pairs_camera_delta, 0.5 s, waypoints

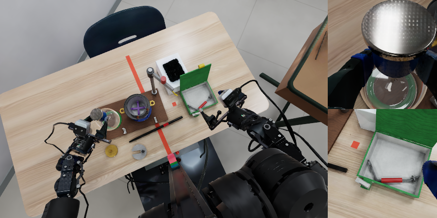R 173 -25 598, -52 -45 72, 74 -65 13, 92. L -248 33 643, 30 -77 56, 94 32 -7, 41. Camera 770, 0 -20 -98

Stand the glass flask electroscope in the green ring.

R: position x=+0 y=+0 z=+0 grip=+1 | L: position x=+2 y=+0 z=+13 rotation rx=-0.1 ry=-0.1 rz=-0.1 grip=-22
